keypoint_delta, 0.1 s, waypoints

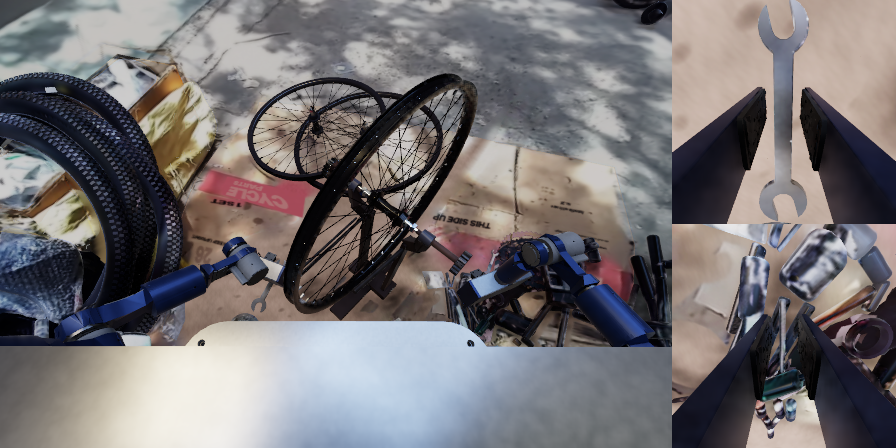R 381 857 298, -2 100 4, 93 0 36, 19. L -189 902 381, 8 98 18, 92 -1 -38, 25. Base. Camera 918, 0 84 54, 100 0 0

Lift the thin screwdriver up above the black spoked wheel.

R501500500502500502494500499 L503484505497500502505501498 B500500500
